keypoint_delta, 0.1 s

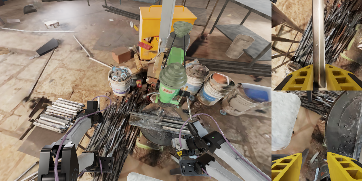R 263 738 148, -47 88 -1, -5 -1 100, 41. L -263 754 344, -10 90 42, 98 1 22, 18. Camera 870, 1 78 62, 100 -1 0

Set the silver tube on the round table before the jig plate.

R445490479486494501497496510 L555491486516494504550495523
